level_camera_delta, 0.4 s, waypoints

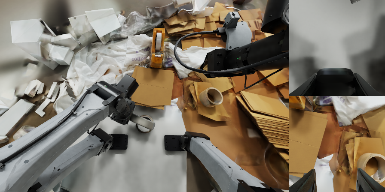R 211 283 193, -4 90 43, 100 0 8, 46. L -81 497 71, 10 99 -9, 39 5 92, 39. Camera 561, -1 95 32, 100 1 0

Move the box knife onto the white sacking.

R433573433496483497499 L365479596505463498461
